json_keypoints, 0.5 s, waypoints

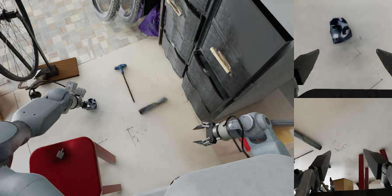R 256 -183 242, 16 52 -84, -96 29 -1, 59. L 563 328 138, 24 -14 -96, -45 -89 2, 95. Camera 114 81 1194, 37 -8 -93, -21 -98 0
{"right": {"points": [236.4, -245.4, 342.6, 293.9, -194.5, 242.2, 217.9, -171.4, 241.7]}, "left": {"points": [535.0, 345.0, 253.6, 537.2, 276.3, 139.6, 589.4, 379.0, 137.0]}}

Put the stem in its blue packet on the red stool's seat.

{"right": {"points": [236.3, -245.2, 342.6, 294.0, -194.5, 242.2, 217.8, -171.4, 241.6]}, "left": {"points": [550.1, 337.3, 223.8, 564.4, 270.2, 108.2, 595.2, 386.9, 107.4]}}
